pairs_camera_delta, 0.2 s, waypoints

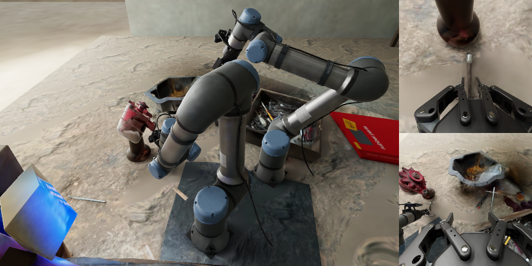R 99 -300 1159, -34 51 79, 68 -45 58, 88. L -185 154 1202, -23 59 77, 69 -45 56, 31. Camera 892, -1 -79 -62

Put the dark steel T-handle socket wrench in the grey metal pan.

L: position x=-1 y=+4 z=+6 rotation rx=+0.0 ry=-0.1 rz=+0.0 grip=+1
